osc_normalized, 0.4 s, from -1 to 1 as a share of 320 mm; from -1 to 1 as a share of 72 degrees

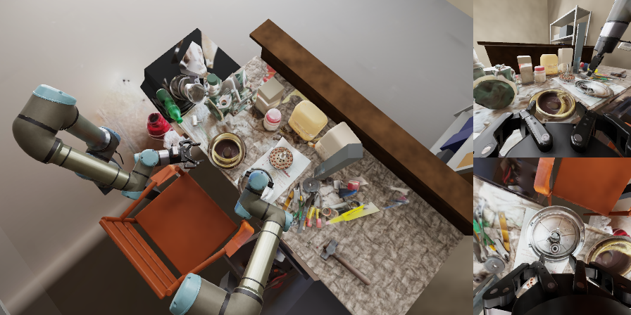R 564 -137 123, 21 7 -97, -34 94 0, 59. L 449 164 132, 82 -46 -34, -49 -87 0, 87. Camera 319 -220 1381, 19 19 -96, 72 -70 0

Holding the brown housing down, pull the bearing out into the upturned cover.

done
